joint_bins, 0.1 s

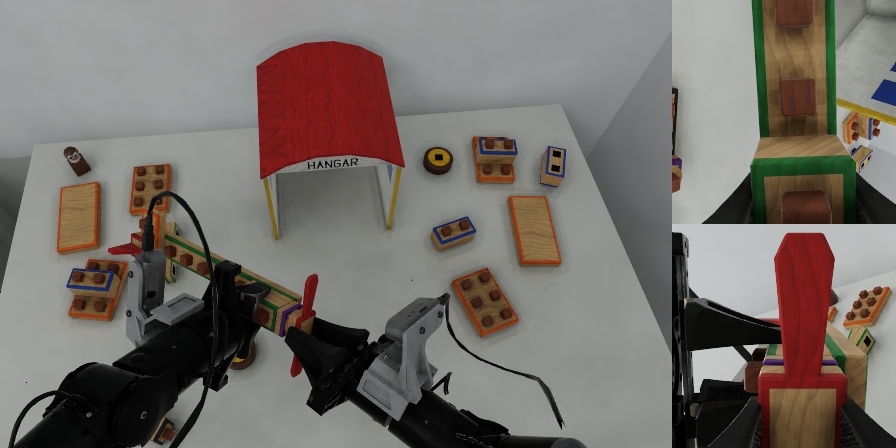R joints 68 86 -29 32 -51 18, 224 47 205, 70 71 -11, 52 -61 -60, 31. L joints -34 66 -36 -15 12 -82, 272 102 194, 60 -48 -64, 61 -24 75, 31. Camera 31 36 772, 50 -6 -86, -11 -99 0

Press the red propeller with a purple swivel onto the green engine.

128 128 128 128 127 128 121 128 128 128 128 128 128 0
